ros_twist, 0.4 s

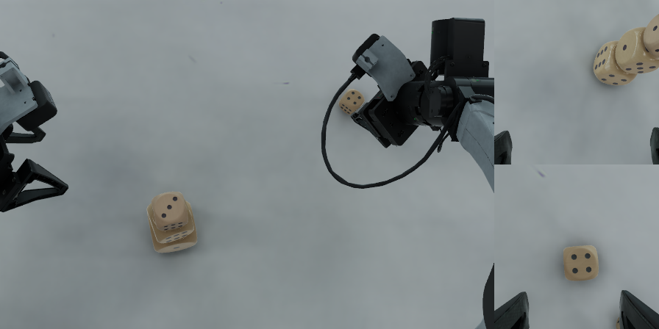R 420 -260 71, 36 33 -87, 73 -68 4, 60. L 309 178 150, 2 -69 -72, -84 -40 36, 92. Camera 48 7 972, 29 -9 -95, -2 -100 9

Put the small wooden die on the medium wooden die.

right_twist: {linear: {x: 0.013, y: -0.018, z: -0.010}, angular: {x: -0.01, y: 0.03, z: 0.02}}
right_gripper: {position: 0.060}
left_twist: {linear: {x: 0.000, y: 0.000, z: 0.000}, angular: {x: 0.00, y: 0.00, z: 0.00}}
left_gripper: {position: 0.093}
